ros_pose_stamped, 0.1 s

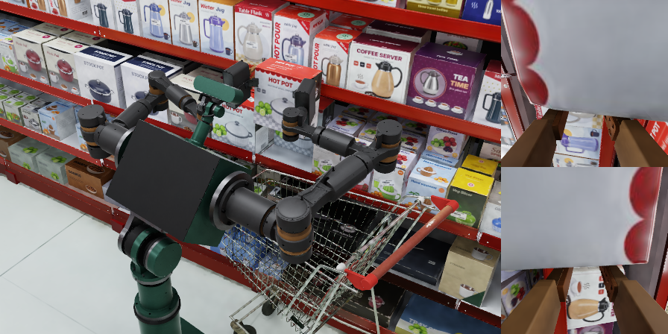R 731 -50 391, 93 34 12, -12 -2 99, 23. L 701 180 391, 99 2 12, 12 2 -99, 26. Base. Head 0 30. Camera -730 -983 1237, 64 53 -56, 64 -77 0
right_pose: {position: {x: 0.7308, y: -0.0502, z: 0.3909}, orientation: {x: 0.374, y: 0.549, z: 0.608, w: 0.436}}
right_gripper: {position: 0.0226}
left_pose: {position: {x: 0.7007, y: 0.1803, z: 0.3912}, orientation: {x: -0.468, y: 0.469, z: -0.520, w: 0.538}}
left_gripper: {position: 0.0260}
base: {forward: 0.0000, left: 0.0000, turn_left: 0.000}
head: {pan: 0.000, tilt: 0.522}

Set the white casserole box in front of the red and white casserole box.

right_pose: {position: {x: 0.7304, y: -0.0500, z: 0.3786}, orientation: {x: 0.374, y: 0.548, z: 0.607, w: 0.436}}
right_gripper: {position: 0.0221}
left_pose: {position: {x: 0.7010, y: 0.1806, z: 0.3792}, orientation: {x: -0.469, y: 0.469, z: -0.521, w: 0.538}}
left_gripper: {position: 0.0245}
